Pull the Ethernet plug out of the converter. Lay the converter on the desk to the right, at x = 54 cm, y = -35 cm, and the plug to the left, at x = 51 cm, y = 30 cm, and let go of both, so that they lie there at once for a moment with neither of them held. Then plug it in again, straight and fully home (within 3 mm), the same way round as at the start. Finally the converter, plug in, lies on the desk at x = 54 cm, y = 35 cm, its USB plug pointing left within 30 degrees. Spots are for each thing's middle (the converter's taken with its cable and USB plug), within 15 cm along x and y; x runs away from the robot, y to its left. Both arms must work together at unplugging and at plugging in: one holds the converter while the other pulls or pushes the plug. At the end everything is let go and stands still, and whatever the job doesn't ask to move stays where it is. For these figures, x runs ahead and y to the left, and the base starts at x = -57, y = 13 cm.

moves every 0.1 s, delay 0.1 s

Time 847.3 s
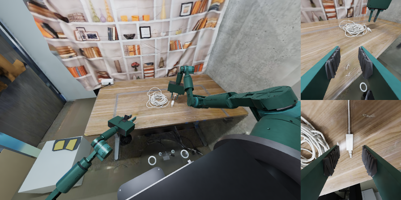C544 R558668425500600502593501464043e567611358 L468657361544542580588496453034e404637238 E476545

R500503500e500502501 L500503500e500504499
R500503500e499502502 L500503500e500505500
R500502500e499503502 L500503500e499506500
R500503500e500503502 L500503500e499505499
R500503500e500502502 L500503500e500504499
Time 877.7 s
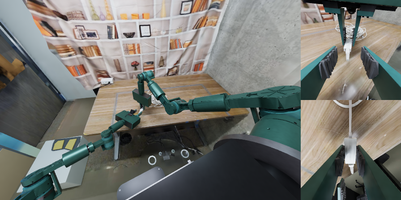C545 R485663391500600501581500441021e529601340 L475656374549538578585495448044e387621266 E476545

R500501501500496500490e507503507 L468493460
R501501501500493500490 L469493461
R502501501500487500490 L473495466499499501500
R501501501500482500490 L477495471
R502502502500477500490 L482496478500499501500e484507480
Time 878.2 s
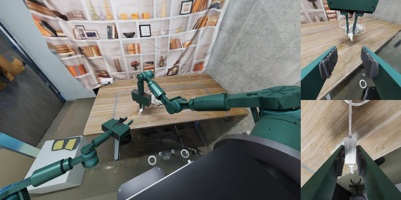C545 R484663390499600501589501455021e531601341 L462652356547540578586496450044e368625256 E476545

R503503502500471500490 L485498482e489507482
R503502502500470500490 L491500488
R503502502500471500490 L494501494
R504503502500471500490 L497501497
R504503502500471499490
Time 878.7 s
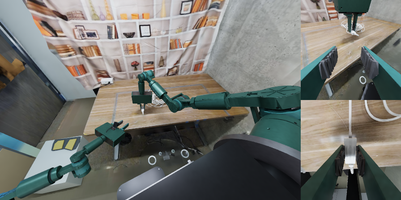C545 R485664392498600501600502509021e535602345 L456651348547541579587497450044e363627250 E476545

R503503501500471499490
R503503501500471500490
R504504502500471500490
R504504502500471500490
R504504502500471500490
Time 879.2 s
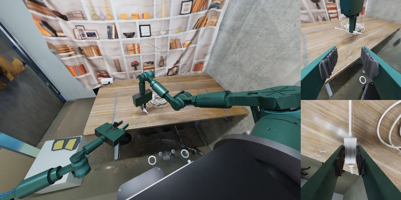C545 R486665392499600501578501562021e539602349 L456651348547541579587497450044e362627250 E476545

R504504502500471499490
R504505502500471499490
R503506502500471500490
R504508501500472500490
R504509501500472500490
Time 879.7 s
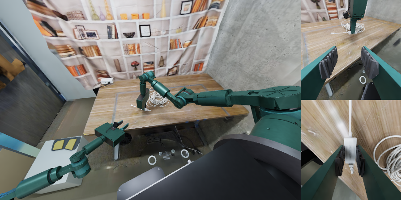C545 R487667394499600501531499595021e542602352 L456651348547541579587497450044e362627250 E476545

R504514501500477499490
R503519501500483499490
R502522500500492500490
R502524499
R503519499
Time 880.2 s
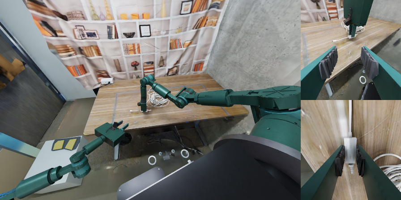C545 R488677395498600502499498600021e545603353 L456651348547541579587497450044e362627250 E476545

R502511499
R501505499
R502503499
R502502499
R502501499
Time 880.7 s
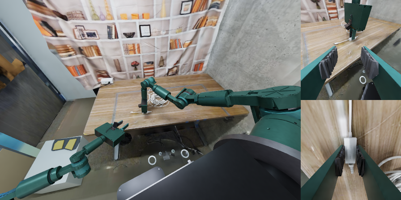C545 R488679395499600502499498600021e545603352 L456651348547541579587497450044e362627250 E476545

R502501500
R502502500
hold
R500502499
R500503500
R500504500
R500504500
R500500500
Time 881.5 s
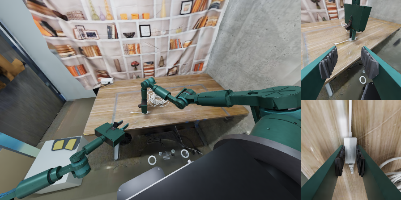C545 R488680395499600502499498600021e545603352 L456651348547541579587497450044e362627250 E476545

R500500500
hold
R501500500
hold
R500501500500500500535
R500501500500500500535
R500500500500500500528
R500500500500500500517
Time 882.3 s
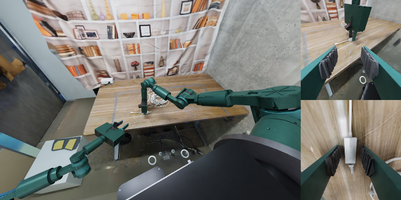C545 R488680395499600502499498600044e545603352 L456651348547541579587497450044e362627250 E476545

R500501500500500500505
hold
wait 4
R500497500
R500493500
R500486500
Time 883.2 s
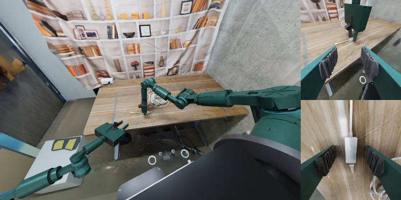C545 R488680395499600501499499600055e545603352 L456651348547541579587497450044e362627250 E476545

R500480500
R504474499
R508469497
R512470496
R514472495
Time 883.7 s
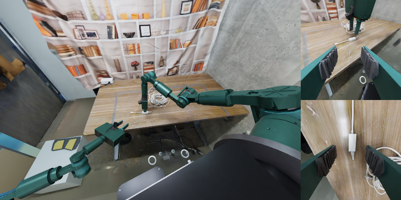C545 R490666393499600501499498600055e547603354 L456651348547541579587497450044e362627250 E476545

R515478495
R515483495
R511489496
R506494498
R503498499
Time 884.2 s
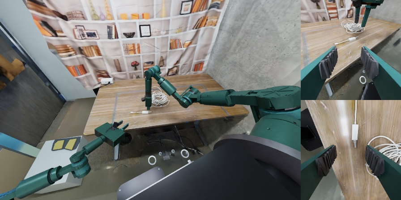C545 R497656391499600502499498600055e552605356 L456651348547541579587497450044e362627250 E476545

hold
hold
hold
hold
hold
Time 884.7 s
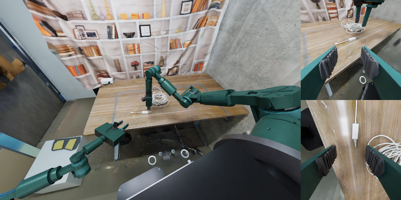C545 R497656391499600502499498600055e553605356 L456651348547541579587497450044e362627250 E476545

hold
hold
hold
hold
hold
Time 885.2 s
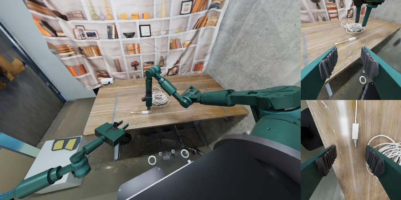C545 R497656391499600502499498600055e553605356 L456651348547541579587497450044e362627250 E476545

hold
hold
hold
hold
hold
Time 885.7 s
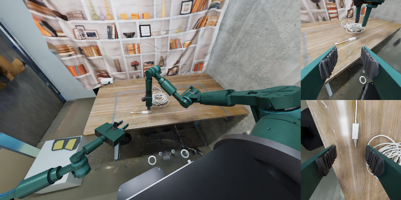C545 R497656391499600502499498600055e553605356 L456651348547541579587497450044e362627250 E476545

done
